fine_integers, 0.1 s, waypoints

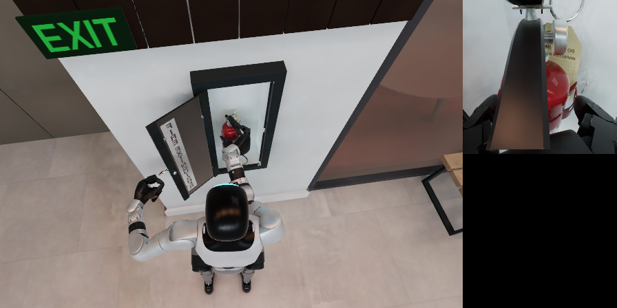R 468 -20 945, 83 49 -28, 51 -86 -2, 88, tips -18 31 133, -20 135 128, -48 46 59. L 235 265 919, 16 -97 16, 99 16 -2, 0, tips -1 80 121, 1 86 128, 45 45 60. Camera -199 -20 1946, 48 1 -87, -2 -100 -2
46793,-1987,94492,-22022,-5841,-16505,8848,-1794,3101,13327,-1958,13488,12794,-4814,4597,5860,23549,26542,91850,9700,11665,-11651,0,-90,7999,12127,52,8602,12777,4536,4545,6007

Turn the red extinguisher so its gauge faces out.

46757,-1712,94818,-20722,-7862,-15484,9400,-1784,3157,13339,-1927,13348,12821,-4814,4597,5858,23523,26555,91762,9703,11675,-11635,0,-95,8020,12115,59,8628,12790,4535,4545,6006
